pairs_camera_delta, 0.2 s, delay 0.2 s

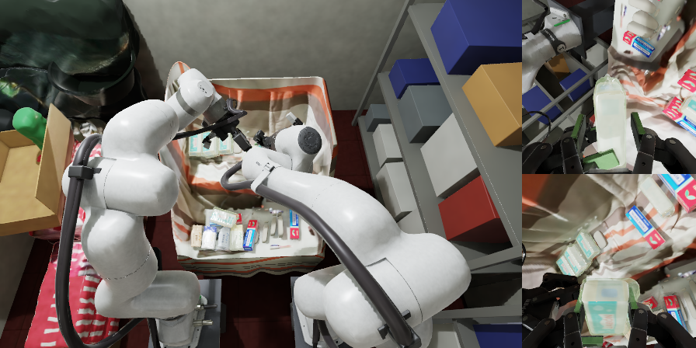R 9 -93 1019, -33 -3 94, 72 64 27, 53. L -29 -74 1022, 62 72 29, -10 -30 95, 63. Camera 1125, 0 -47 -88

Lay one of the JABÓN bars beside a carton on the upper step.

R: position x=+0 y=+0 z=+0 rotation rx=+0.0 ry=+0.0 rz=+0.1 grip=-40 | L: position x=-1 y=+0 z=+1 rotation rx=-0.1 ry=-0.1 rz=-0.1 grip=-40
